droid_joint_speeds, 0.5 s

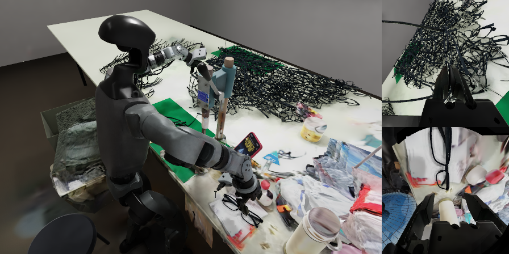R joints 74 -102 -48 -7 -7 2 37, 181 -401 78, 21 -29 -93, 97 18 17, 59. L joints -84 54 -44 41 -21 24 -43, 475 199 194, 75 -32 -58, -63 -61 -48, 4. Camera -157 -570 665, 43 62 -65, 82 -57 0

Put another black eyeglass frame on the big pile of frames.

[0.00, 0.00, 0.00, 0.00, 0.00, 0.00, 0.00, 0.27, -0.28, -0.43, 0.11, 0.56, 0.61, 0.10, -0.17, 1.00]
